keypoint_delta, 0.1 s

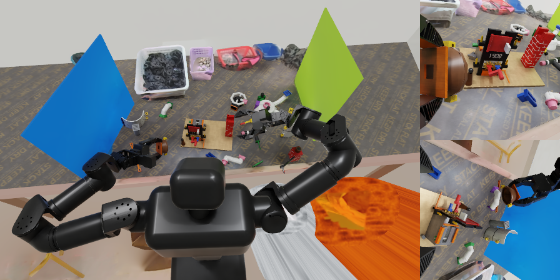R 105 941 600, -89 45 6, -10 -32 94, 88. L -256 1014 534, 52 62 59, -6 72 -70, 60. Camera 1178, -1 87 49, 100 1 0

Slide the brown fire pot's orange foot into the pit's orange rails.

R490504509491473486497506486 L526499502521448541505505482
